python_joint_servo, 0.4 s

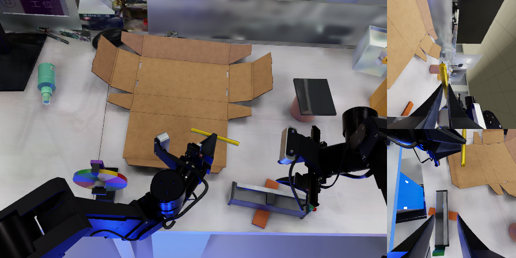R joints -7 99 80 -68 -40 -87, 334 -228 145, 9 63 -77, 99 -15 -1, 41. L joints -51 116 55 64 -23 -88, 389 -73 158, 88 -47 0, 0 0 100, 10. Camera -4 -1 857, 51 -3 -86, 6 -100 7
right.servo_j([-0.119, 1.719, 1.397, -1.183, -0.701, -1.512])
right.gripper.move(0.041)
left.servo_j([-0.897, 2.029, 0.959, 1.119, -0.404, -1.535])
left.gripper.move(0.010)

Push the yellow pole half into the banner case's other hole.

right.servo_j([0.024, 1.738, 1.496, -1.093, -0.673, -1.257])
right.gripper.move(0.036)
left.gripper.move(0.000)
